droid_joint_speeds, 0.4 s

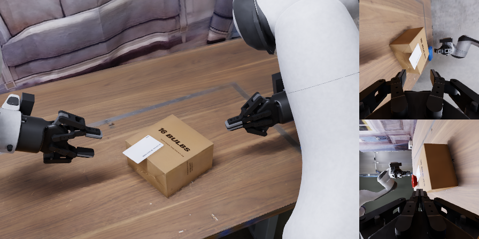R joints 2 41 -44 -120 77 69 -116, 463 -339 133, 21 95 -22, -6 -21 -98, 1. L joints -3 27 -3 -117 -71 108 11, 524 -8 150, -16 -90 -41, -14 -39 91, 49. Camera -221 134 806, 70 -34 -63, -43 -90 0

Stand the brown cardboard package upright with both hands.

[-0.09, 0.10, 0.07, 0.13, -0.04, -0.11, -0.12, 1.00, 0.00, 0.09, -0.03, 0.04, -0.11, 0.02, -0.03, 0.42]
